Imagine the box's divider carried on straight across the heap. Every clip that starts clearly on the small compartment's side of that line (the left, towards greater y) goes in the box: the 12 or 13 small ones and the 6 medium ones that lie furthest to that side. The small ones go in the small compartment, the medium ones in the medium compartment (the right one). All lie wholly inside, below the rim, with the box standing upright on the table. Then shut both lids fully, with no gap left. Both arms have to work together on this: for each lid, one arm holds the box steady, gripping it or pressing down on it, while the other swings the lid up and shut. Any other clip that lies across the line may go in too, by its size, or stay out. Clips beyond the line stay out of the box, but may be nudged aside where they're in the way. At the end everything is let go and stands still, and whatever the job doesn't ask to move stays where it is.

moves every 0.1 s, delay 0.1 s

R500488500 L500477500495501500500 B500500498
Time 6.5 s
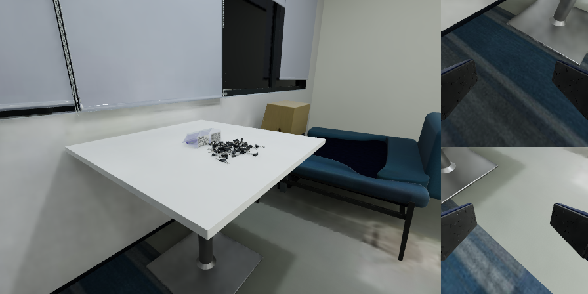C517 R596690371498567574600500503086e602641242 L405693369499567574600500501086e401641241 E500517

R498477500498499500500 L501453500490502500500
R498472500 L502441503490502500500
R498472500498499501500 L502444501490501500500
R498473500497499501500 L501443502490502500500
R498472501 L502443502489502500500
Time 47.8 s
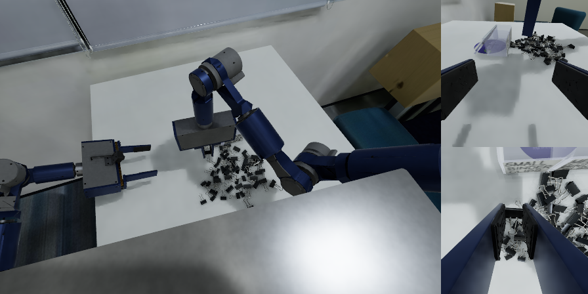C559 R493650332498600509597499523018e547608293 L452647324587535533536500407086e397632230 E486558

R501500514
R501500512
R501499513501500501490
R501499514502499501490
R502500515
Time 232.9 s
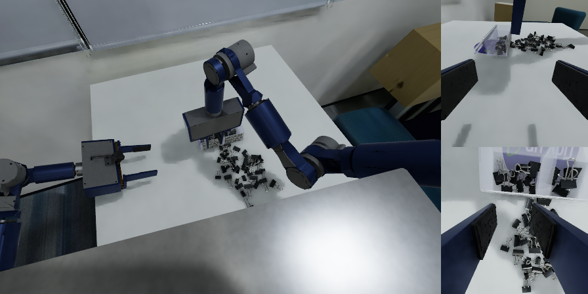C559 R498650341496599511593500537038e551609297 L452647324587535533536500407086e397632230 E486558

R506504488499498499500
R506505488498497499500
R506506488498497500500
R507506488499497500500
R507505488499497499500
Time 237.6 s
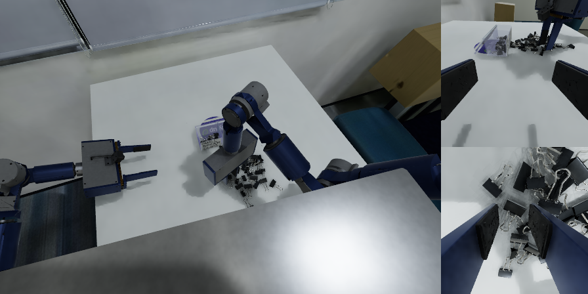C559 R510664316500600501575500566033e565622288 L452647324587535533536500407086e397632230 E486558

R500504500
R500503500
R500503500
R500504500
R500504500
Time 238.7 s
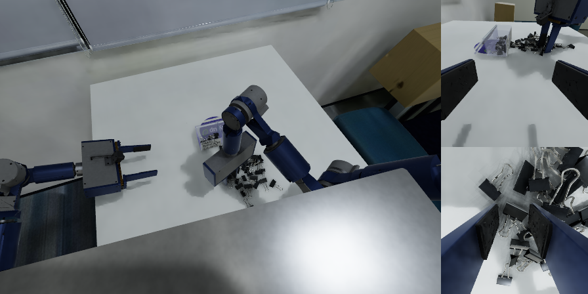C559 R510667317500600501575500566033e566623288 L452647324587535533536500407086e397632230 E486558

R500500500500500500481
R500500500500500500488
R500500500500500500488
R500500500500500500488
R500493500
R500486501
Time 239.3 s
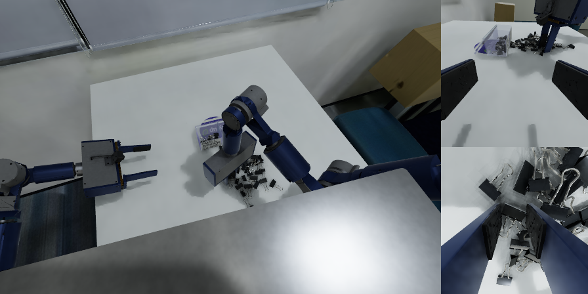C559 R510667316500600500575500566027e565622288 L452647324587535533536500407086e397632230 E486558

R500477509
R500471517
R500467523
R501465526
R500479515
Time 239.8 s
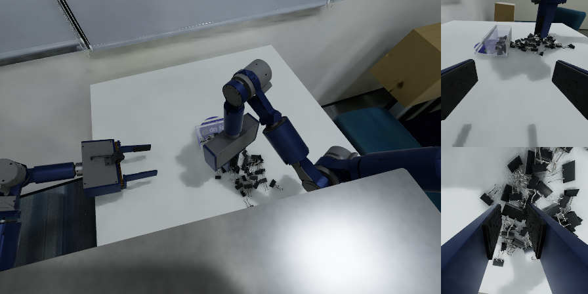C559 R511653324501600501575499566027e562617295 L452647324587535533536500407086e397632230 E486558

R500494504
hold
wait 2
R500500506501503500490
R500500512501505501490
R501499514502505501490
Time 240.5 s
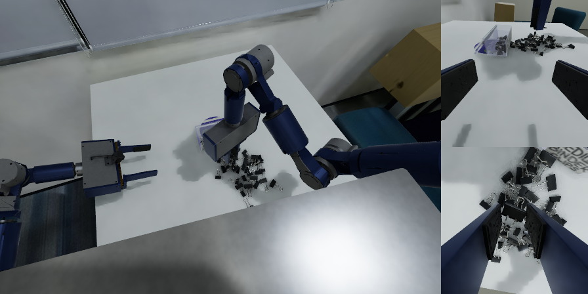C559 R511650328500600501576499565027e561614299 L452647324587535533536500407086e397632230 E486558

R501499514502505501490
R501500515501506501490
R501500514501506501490
R501499514502505501490
R502500514502505501490
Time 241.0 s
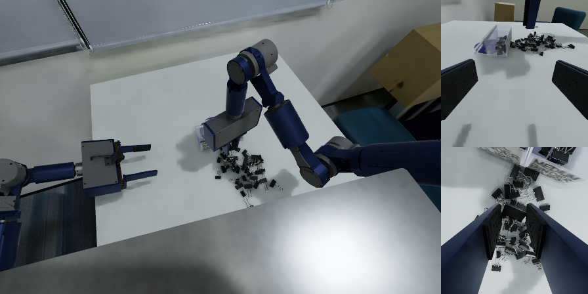C559 R511649335498600504582499557027e561613300 L452647324587535533536500407086e397632230 E486558

R502500515502506501490
R501500515502506501490
R501499515502505501490
R501499514502505501490
R501500514502505501490
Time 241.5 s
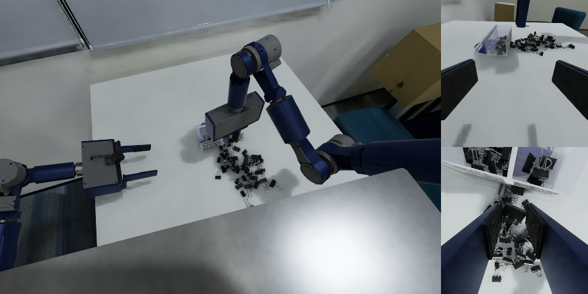C559 R512649343497600508587499549027e561612302 L452647324587535533536500407086e397632230 E486558

R502500514501505501490
R502500514501506501490
R501499515502506501490
R501499515502505501490
R501499514502505501490
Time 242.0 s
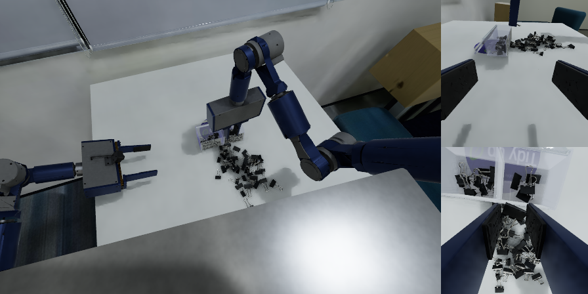C559 R512649350496599511592500540027e561611303 L452647324587535533536500407086e397632230 E486558

R502500514502506501490
R502500514502506501490
R501500514502505500490
R501500514502505500490
R501501514502505501490
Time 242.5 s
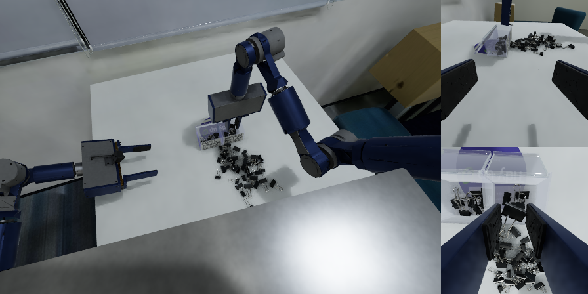C559 R513649358496599515595499530027e561609304 L452647324587535533536500407086e397632230 E486558

R501502514502505501490
R501507508501503500490
R501511503
R500513502
R500514501
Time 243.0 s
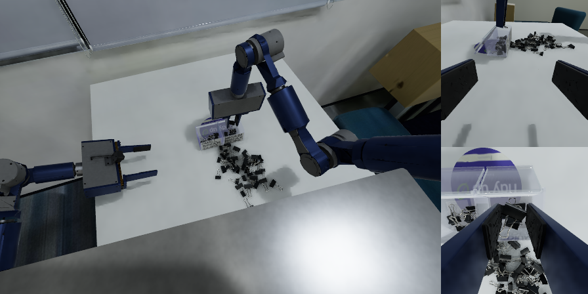C559 R513652362496598518597500525027e561609304 L452647324587535533536500407086e397632230 E486558

R501508500
R501506500
R500507500
R500506500
R500506500
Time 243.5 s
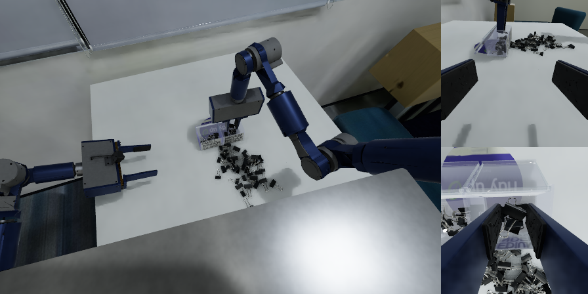C559 R513657362496598517597500525027e562611303 L452647324587535533536500407086e397632230 E486558

R500503500500501500514
R501501500500501500507
hold
hold
hold
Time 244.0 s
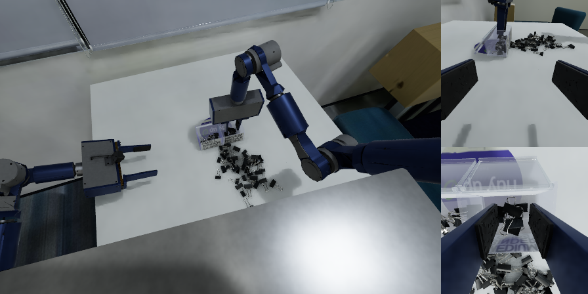C559 R514658362496598517597500524034e562611303 L452647324587535533536500407086e397632230 E486558

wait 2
R500490500
R499481500
R499477501
R500477500
R500487500
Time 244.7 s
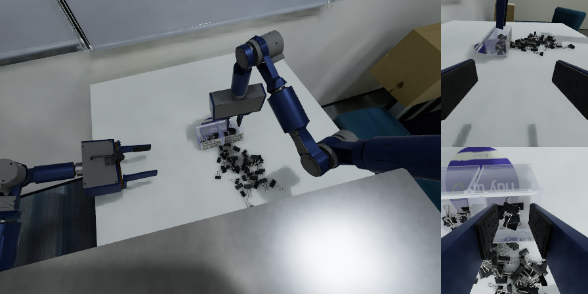C559 R514652362497598517597499524034e561609305 L452647324587535533536500407086e397632230 E486558

R499496500
hold
hold
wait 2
R499500494499501500492
R497501489499502500492
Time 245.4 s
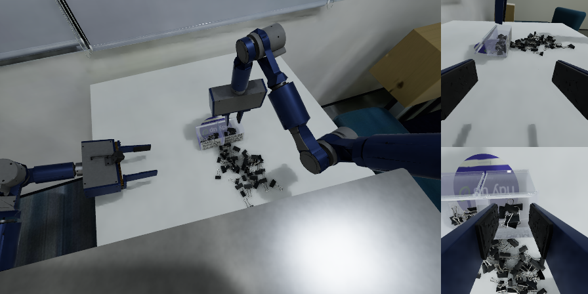C559 R514649362497598518597499524031e560608305 L452647324587535533536500407086e397632230 E486558

R496501486499502500500
R496501486499502500500
R496501486499502499500
R496501486498503499500
R496501486498503500500
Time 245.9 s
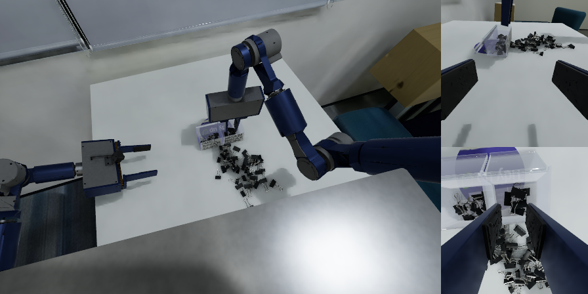C559 R512650355498599515598499519027e558610302 L452647324587535533536500407086e397632230 E486558

R497500489
R497500489499502500500
R497501487
R497501486499502500500
R496501486498503500500
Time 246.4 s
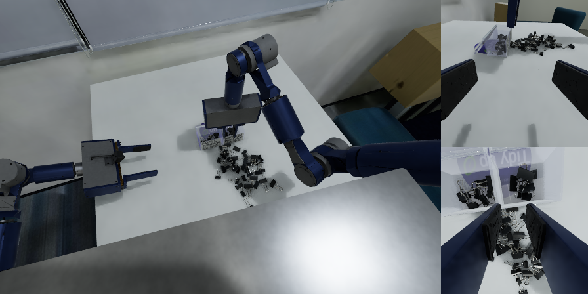C559 R510650349498599513599500515027e557611299 L452647324587535533536500407086e397632230 E486558

R496501486498502499500
R497501488499502499500
R497502489
R496503488499502500500
R496504487498503500500
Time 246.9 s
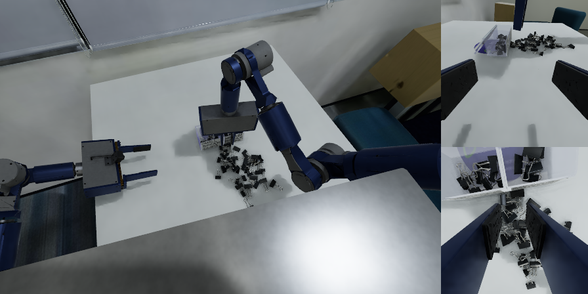C559 R509651342500599511599499511027e555613296 L452647324587535533536500407086e397632230 E486558

R497505487498503500500
R497505487
R497505487499502500500
R497506487499503500500
R496506487498502500500
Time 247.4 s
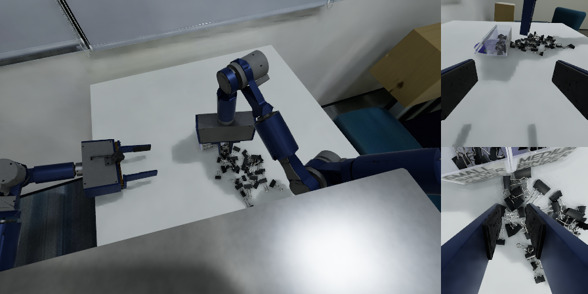C559 R507654335500600508600499506027e553614292 L452647324587535533536500407086e397632230 E486558

R496505487498502500500
R497504490
R498504490499502500500
R497505488499503500500
R496505487499502500500
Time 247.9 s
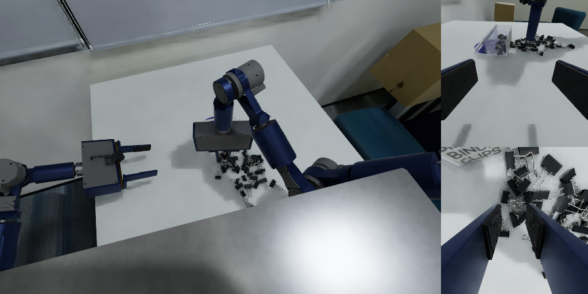C559 R505656329500600506600499502027e552616288 L452647324587535533536500407086e397632230 E486558

R497505488499502500500
R497505490499502500500
R497504490499502500500
R498503491
R498503493499501500500
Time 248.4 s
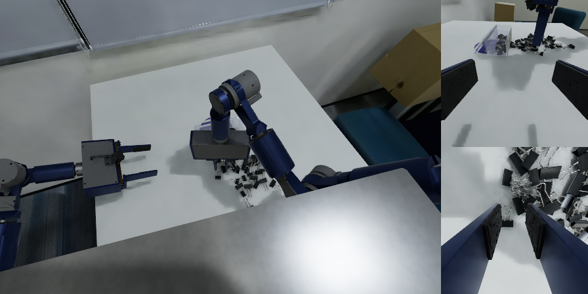C559 R504659323501600504600499498027e552618284 L452647324587535533536500407086e397632230 E486558

R498503493
R498502494499501500500
R499502495
R499502496499501500500
R499502495
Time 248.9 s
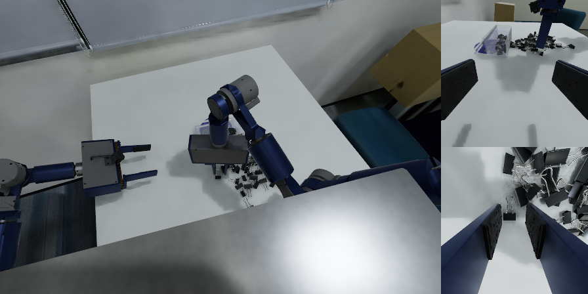C559 R503660320501600503600499497027e551618281 L452647324587535533536500407086e397632230 E486558

R499501496500501500500
R499501496
R499502496499501500500
R499502496
R499501497
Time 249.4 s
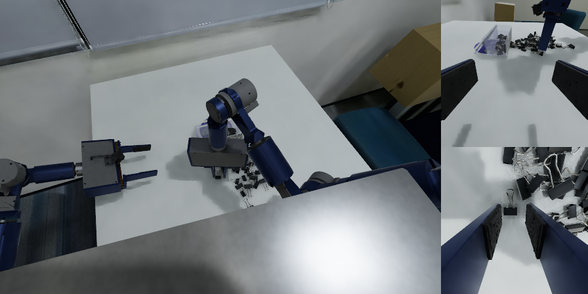C559 R502661318501600502600499495027e551619280 L452647324587535533536500407086e397632230 E486558

R499501497500501500500
R499502496
R498502496
R499501496500501500500
R499501496
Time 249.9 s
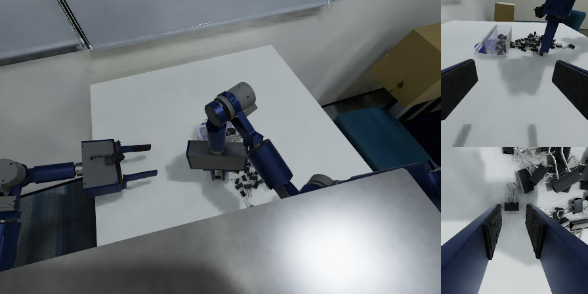C559 R502662316501600501600499494027e551619279 L452647324587535533536500407086e397632230 E486558

R499501497
hold
hold
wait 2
R500501502
R500502503
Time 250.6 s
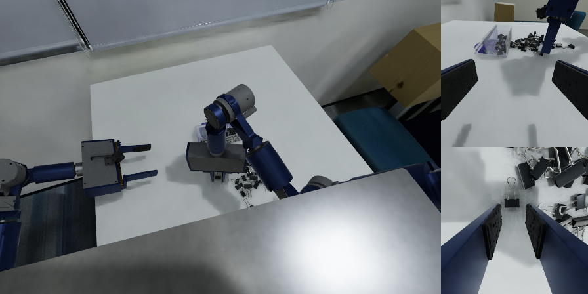C559 R502663315501600501600499493027e551619278 L452647324587535533536500407086e397632230 E486558

R500502504499501500500
R499501504
R499501503
R500502502
R500503503
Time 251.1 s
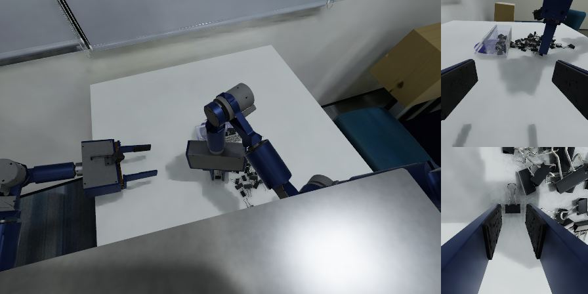C559 R501664317501600501600499492027e550619278 L452647324587535533536500407086e397632230 E486558

R500503502
R500503501
R500503500
R500504500
R500503500
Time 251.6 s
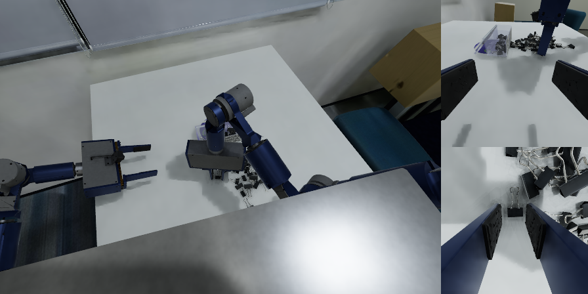C559 R501665318501600501600499492026e551619279 L452647324587535533536500407086e397632230 E486558

R500503500
R500504500
R500504500
R500503500
hold
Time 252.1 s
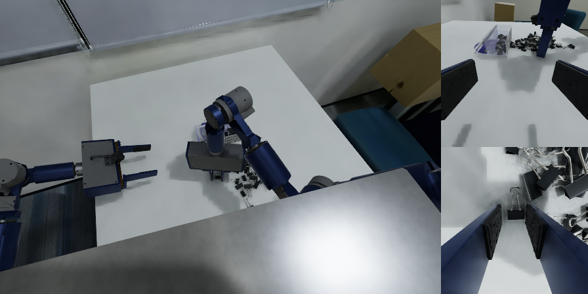C559 R501667318501600501600499492026e551619278 L452647324587535533536500407086e397632230 E486558

hold
hold
hold
R501500500500500500482
R500500500500500500482
R500500500500500500492
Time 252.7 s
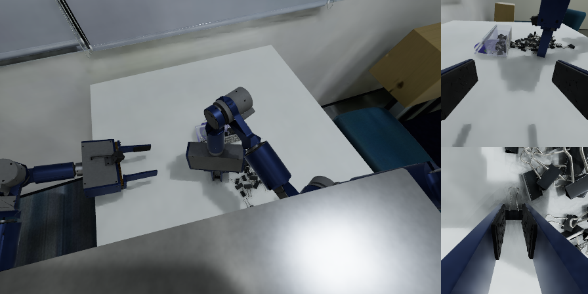C559 R501667318501600501600499492017e551620278 L452647324587535533536500407086e397632230 E486558

R500500500500500500492
R500500500500500500492
R500493500
R500486501
R498477509
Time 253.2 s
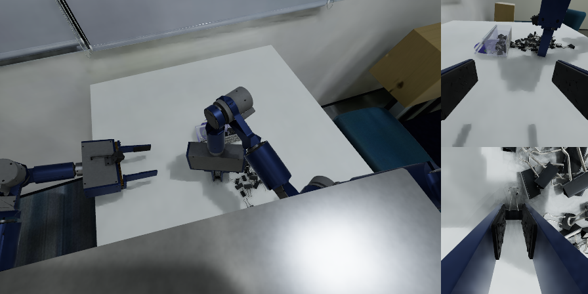C559 R501666317501600500600499492017e551619279 L452647324587535533536500407086e397632230 E486558

R496470517
R495466523
R494465525
R496479515
R499494504
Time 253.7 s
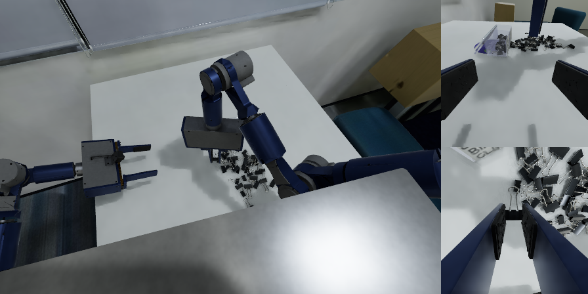C559 R499650327501600501600499492017e545611288 L452647324587535533536500407086e397632230 E486558

hold
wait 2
R499500506501498500490
R498500512503496500490
R498499515503495500490
R499499514502495500490
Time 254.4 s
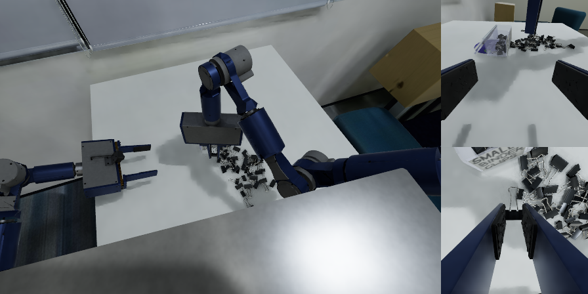C559 R499650330501600503600499496017e545609290 L452647324587535533536500407086e397632230 E486558

R499499514503495500490
R499500513503496500490
R499500513502496500490
R499500514502496500490
R499499515503496500490
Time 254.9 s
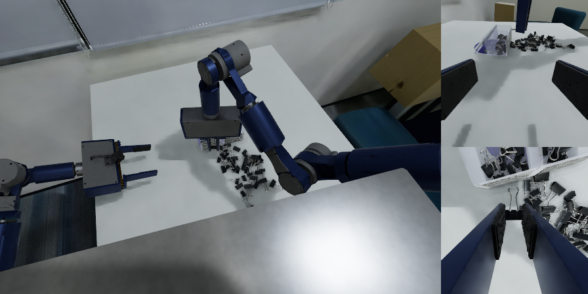C559 R498650337500600507600499505017e546607294 L452647324587535533536500407086e397632230 E486558

R499499515503495500490
R498499515503495501490
R499500513502496501490
R499500513502496500490
R499500514503496500490
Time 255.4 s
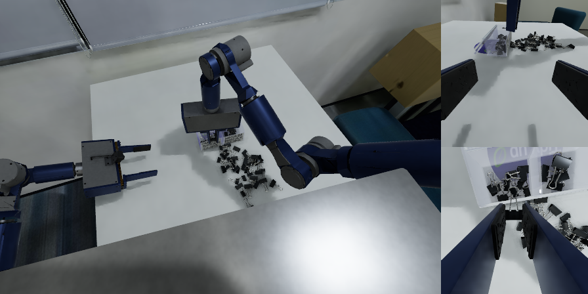C559 R497649345499599512599500513017e547606297 L452647324587535533536500407086e397632230 E486558

R499499514503495501490
R499499513502496500490
R499501513502496500490
R498502513503496501490
R499506509502497501490
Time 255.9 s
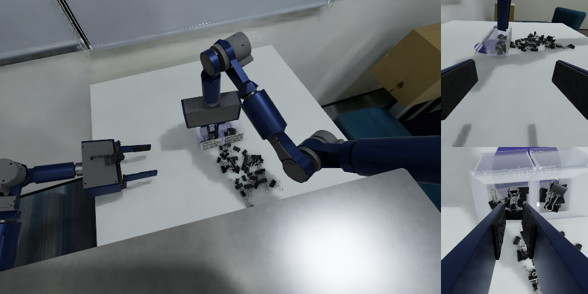C559 R496650352497599516598499521017e548605300 L452647324587535533536500407086e397632230 E486558

R500510505
R500513502
R500513500
R501508500
R501506500
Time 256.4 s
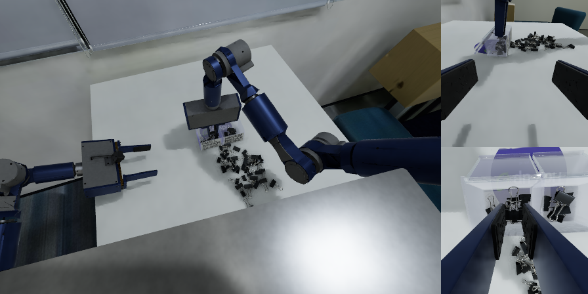C559 R496654354496598518597500523017e550606299 L452647324587535533536500407086e397632230 E486558

R500506500
R500506500
R500505500
R500503500500500500514
R500501500500500500507
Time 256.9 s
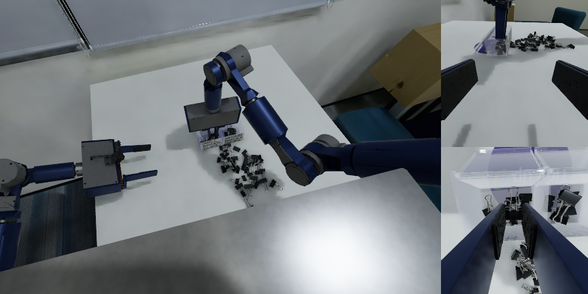C559 R496657354496598517597500523021e551607299 L452647324587535533536500407086e397632230 E486558

hold
hold
hold
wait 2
R500491500
R500483500
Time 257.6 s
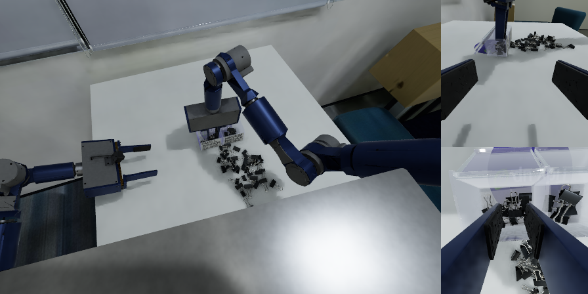C559 R497657354496598517597500523025e550607299 L452647324587535533536500407086e397632230 E486558

R499479500
R500479500
R499488500
R499497501
hold
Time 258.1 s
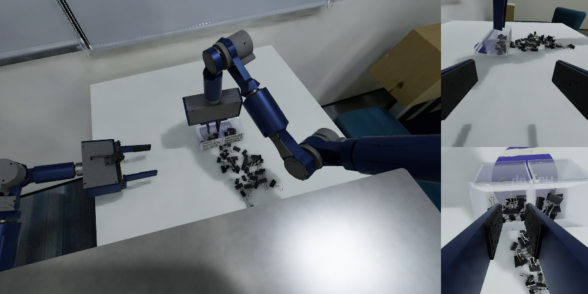C559 R497649354496598518597499523025e549605301 L452647324587535533536500407086e397632230 E486558

hold
hold
R502500494502499500500
R503500488504499501500
R504501486504499501500
R504501486503498501500
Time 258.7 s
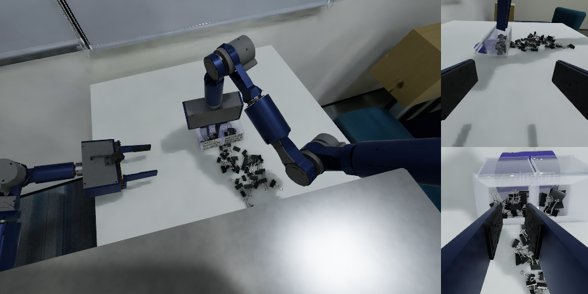C559 R497649351495598521597500525025e551608298 L452647324587535533536500407086e397632230 E486558

R504501487504498501500
R504501487504498501500
R504501486504498501500
R503501489
R503501490503499500500
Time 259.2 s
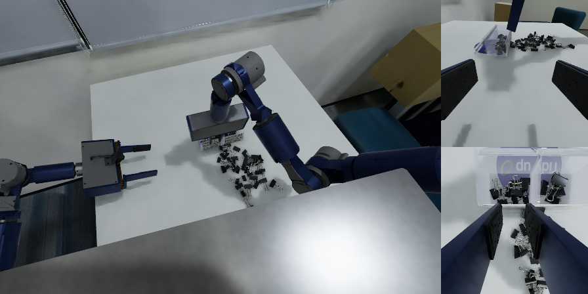C559 R498649344492596527596500528025e555615293 L452647324587535533536500407086e397632230 E486558

R503501489504499501500
R502502493
R502505496502499500500
R502507495503499501500
R502507495
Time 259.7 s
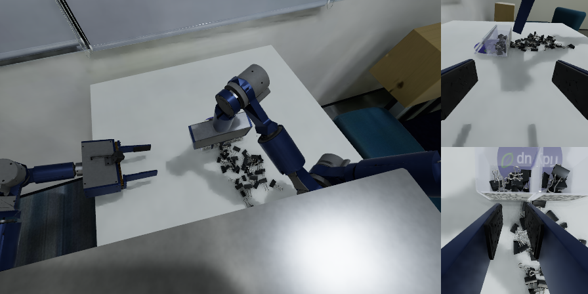C559 R500651340490594532595500530025e559618290 L452647324587535533536500407086e397632230 E486558

R501506496502499500500
R501506497
R501507498502499501500
R501506499
R501506498501499501500
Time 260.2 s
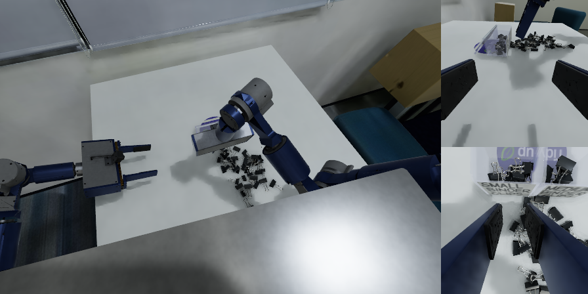C559 R500654338489593535595499532025e562622287 L452647324587535533536500407086e397632230 E486558

R500505498
R501504499502500500500
R500504499
R500504499
R501504499501499501500
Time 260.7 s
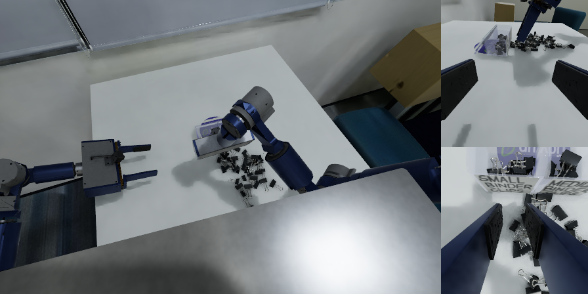C559 R500656338488592537595499532025e565624285 L452647324587535533536500407086e397632230 E486558

R501504499
R501504499
R500504498501500500500
R501504498502500500500
R501504499
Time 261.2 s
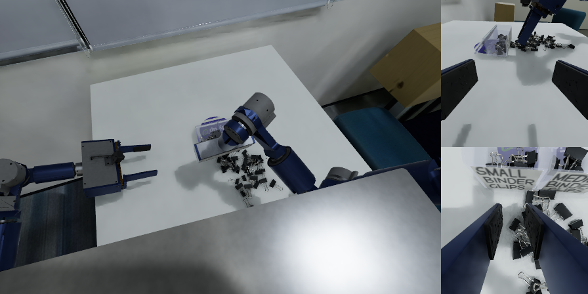C559 R501658337487591539594500533025e566625283 L452647324587535533536500407086e397632230 E486558

R500504499501499500500
R500502499
hold
hold
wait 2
R500502500500500501475
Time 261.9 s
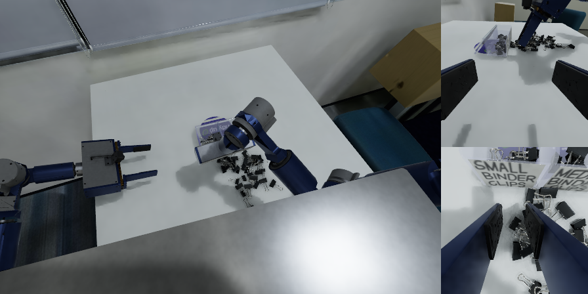C559 R501660336486591540594499534025e568626282 L452647324587535533536500407086e397632230 E486558

R500504501500500501475
R501504501
R500503500
R500503500
R501504500
